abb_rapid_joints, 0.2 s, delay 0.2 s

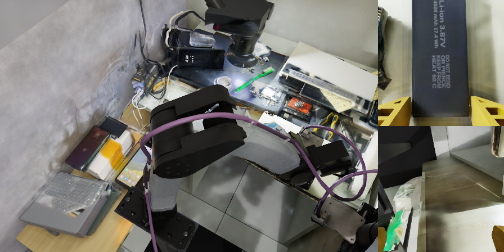R joints -33 54 47 -76 -4 -112, 127 -234 285, 14 0 -99, 97 -18 14, 93. L joints -52 100 57 -23 -24 -42, 286 -89 210, 55 -4 -83, -8 -100 0, 49. Camera -118 2 868, 48 27 -83, 49 -87 0
T_ROB_R: MoveAbsJ [-32.8,54.1,47.1,-76.4,-4.4,-112.5], vmax, fine, tool0;
T_ROB_R: g_MoveTo 92.8;
T_ROB_L: MoveAbsJ [-51.7,100.0,56.7,-22.6,-24.0,-42.1], vmax, fine, tool0;
T_ROB_L: g_MoveTo 49.1;

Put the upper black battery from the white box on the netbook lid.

T_ROB_R: g_MoveTo 93.0;
T_ROB_L: MoveAbsJ [-51.8,99.6,55.7,-22.7,-25.0,-42.4], vmax, fine, tool0;
T_ROB_L: g_MoveTo 45.1;
